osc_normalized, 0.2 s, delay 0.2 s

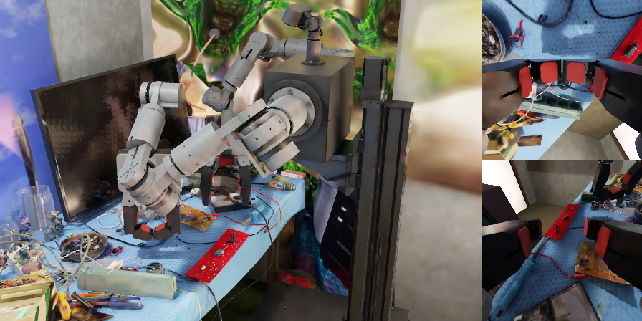R 267 18 105, -33 82 -47, 93 37 0, 106. L 374 307 64, 0 1 -100, -93 -36 0, 0. Camera -420 1593 866, 35 -87 -34, -93 -37 0

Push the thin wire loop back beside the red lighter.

[0.000, 0.000, 0.000, 0.000, 0.000, 0.000, -1.00, 0.009, -0.028, -0.017, 0.000, 0.000, 0.000, 1.00]
